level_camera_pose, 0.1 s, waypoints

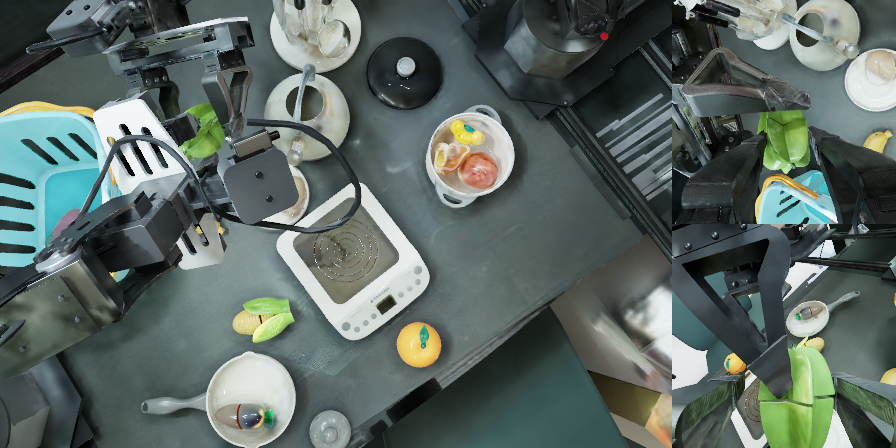R -131 475 150, 18 44 -88, -89 45 5, 58. L -134 460 146, 12 75 65, 29 60 -74, 32. Camera 703, 0 99 14, 100 0 0
R467619287518544412411545505058 L467615286512575565529560426032

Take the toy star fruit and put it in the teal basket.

R467619287517545412411545505057 L467615286511575565528560426000
